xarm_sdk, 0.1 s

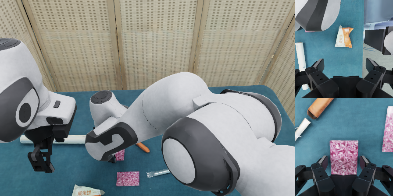R 504 160 17, 1 -1 -100, -100 -6 0, 66. L 323 259 306, -4 -1 -100, -100 -3 4, 85. Camera 17 1 835, 70 3 -71, 3 -100 -1
right.set_servo_cartesian([504.5, 160.5, 17.4, -179.7, -0.4, -86.4])
right.set_gripper_position(659)
left.set_servo_cartesian([322.5, 259.4, 305.6, 177.6, -0.4, -88.3])
left.set_gripper_position(849)

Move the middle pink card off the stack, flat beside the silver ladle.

right.set_servo_cartesian([504.5, 160.5, 17.4, -179.9, -0.3, -86.4])
right.set_gripper_position(540)
